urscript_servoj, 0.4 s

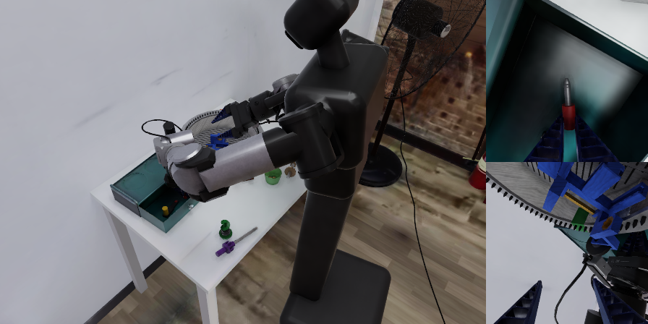R joints -29 -43 54 -139 7 69 114, 387 -26 209, 76 33 -56, -61 65 -45, 59. L joints -64 46 -71 -75 76 62 116, 421 157 22, 5 -16 -99, -94 -33 0, 14. Camera -151 858 1044, 31 -65 -70, -90 -44 1
servoj([-0.5030, -0.7531, 0.9460, -2.4183, 0.1302, 1.2085, 1.9949]) # right
rq_move(109) # right
servoj([-1.1125, 0.7949, -1.2331, -1.3013, 1.3223, 1.0849, 2.0233]) # left
rq_move(220) # left

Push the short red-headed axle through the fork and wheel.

rq_move(110) # right
servoj([-1.1381, 0.8363, -1.2191, -1.3657, 1.3385, 1.1249, 1.9995]) # left
rq_move(255) # left
